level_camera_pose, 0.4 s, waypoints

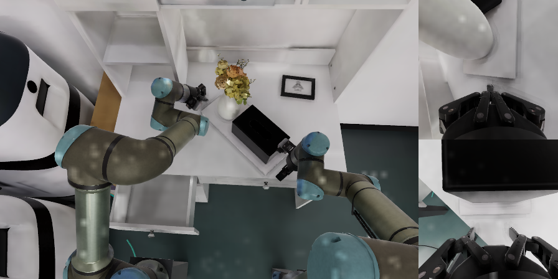R 269 1039 308, -5 100 5, 75 0 67, 88. L -75 1035 653, 46 82 34, -61 57 -55, 1. Camera 1057, -5 92 40, 100 5 0
R567760327495600505575500567088 L481759413546582534439557445001

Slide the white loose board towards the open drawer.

R562762333496600505575500567088 L488760412546582534439557445001
